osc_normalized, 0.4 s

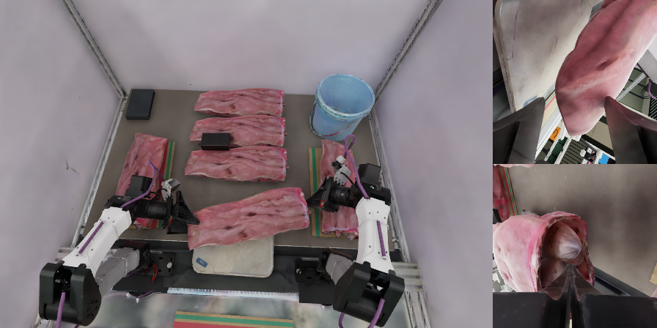R 193 -231 149, 36 67 -64, -1 -69 -73, 0. L 111 138 120, 6 -88 -47, 19 -45 87, 67. Camera -110 -48 968, 47 2 -88, 4 -100 0

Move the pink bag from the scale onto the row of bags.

[0.181, 0.010, 0.251, 0.026, -0.054, -0.009, 1.00, 0.196, -0.011, 0.248, -0.032, -0.062, 0.030, -0.17]
